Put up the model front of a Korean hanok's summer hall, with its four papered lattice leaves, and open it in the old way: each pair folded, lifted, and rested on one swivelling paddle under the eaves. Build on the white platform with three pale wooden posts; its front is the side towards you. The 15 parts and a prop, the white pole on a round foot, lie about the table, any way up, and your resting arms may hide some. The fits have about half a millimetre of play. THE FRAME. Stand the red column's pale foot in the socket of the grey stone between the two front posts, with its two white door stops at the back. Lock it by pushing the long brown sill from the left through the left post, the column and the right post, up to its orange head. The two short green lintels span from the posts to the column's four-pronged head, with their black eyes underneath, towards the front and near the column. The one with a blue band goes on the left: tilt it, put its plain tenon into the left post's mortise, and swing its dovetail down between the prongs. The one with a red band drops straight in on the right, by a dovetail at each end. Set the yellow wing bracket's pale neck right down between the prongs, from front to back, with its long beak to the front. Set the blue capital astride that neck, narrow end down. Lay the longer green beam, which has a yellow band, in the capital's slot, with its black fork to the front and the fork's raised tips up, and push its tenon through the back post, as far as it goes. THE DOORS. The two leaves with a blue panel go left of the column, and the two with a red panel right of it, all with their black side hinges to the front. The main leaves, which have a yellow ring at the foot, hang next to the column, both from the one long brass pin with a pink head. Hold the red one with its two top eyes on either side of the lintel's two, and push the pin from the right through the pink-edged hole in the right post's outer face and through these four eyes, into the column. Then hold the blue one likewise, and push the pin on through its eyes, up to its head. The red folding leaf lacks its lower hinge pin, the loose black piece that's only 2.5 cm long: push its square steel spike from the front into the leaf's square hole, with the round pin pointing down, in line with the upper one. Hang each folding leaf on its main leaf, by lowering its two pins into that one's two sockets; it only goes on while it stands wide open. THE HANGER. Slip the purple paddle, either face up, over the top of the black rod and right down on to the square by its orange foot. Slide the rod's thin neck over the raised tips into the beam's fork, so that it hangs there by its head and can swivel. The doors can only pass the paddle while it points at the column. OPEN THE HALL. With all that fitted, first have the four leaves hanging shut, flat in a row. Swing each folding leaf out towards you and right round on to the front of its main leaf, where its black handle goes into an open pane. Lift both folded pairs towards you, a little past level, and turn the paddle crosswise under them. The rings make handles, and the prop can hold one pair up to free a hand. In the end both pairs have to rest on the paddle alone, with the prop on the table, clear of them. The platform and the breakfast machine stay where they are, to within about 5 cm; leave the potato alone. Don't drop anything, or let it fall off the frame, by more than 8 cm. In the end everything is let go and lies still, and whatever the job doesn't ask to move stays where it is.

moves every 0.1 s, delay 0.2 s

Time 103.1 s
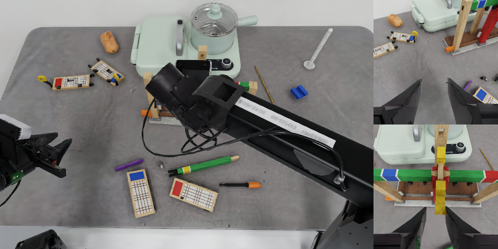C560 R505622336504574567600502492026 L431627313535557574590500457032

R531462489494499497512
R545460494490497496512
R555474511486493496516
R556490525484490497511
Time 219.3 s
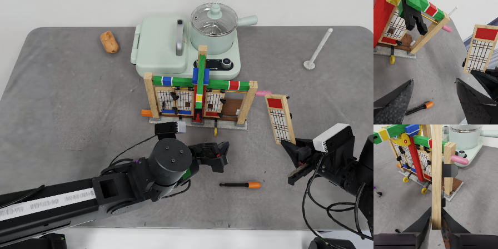C560 R560629314454551573586507550010 L513633311565549558569430482050

R524493499498507493491 L447545498456481489489
R513496499499503496491 L448545496456482489483
R505498500 L449545495456482489488
L454540494459483489493
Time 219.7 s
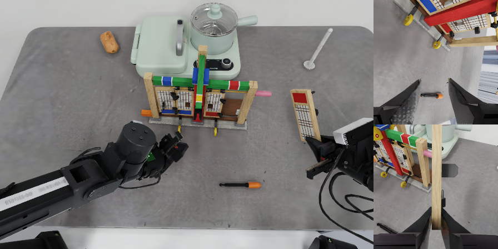C560 R570627313466557575591501540010 L492648313559568544556426538029

R500498500 L458537494462485490500
R500497500 L470527493471490492500
R500497500 L480519492480493494500
R499497500 L491509493489497496500
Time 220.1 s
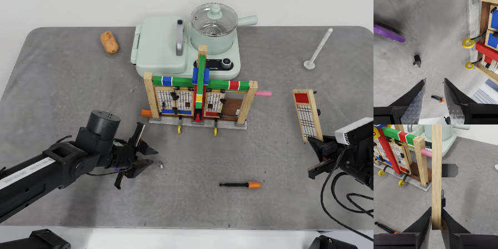C560 R570627313466558575591501541010 L476661315560576524535448578022

R499498500 L496506493494499498500
R500498500 L499503494496500499500
R500498500 L498503494496500499500
R500498500 L498504494496500499500
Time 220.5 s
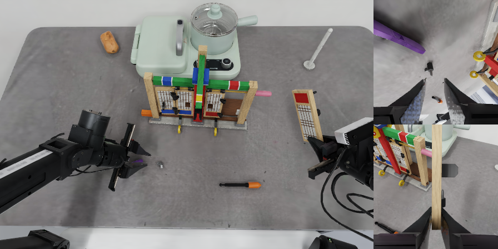C560 R570627313466558575591500541010 L474663314561576521531453583022

R499498500 L498503495496500499500
R500498500 L499503494496501500500
R500498500 L500502494497501500500
R500498500 L500501495
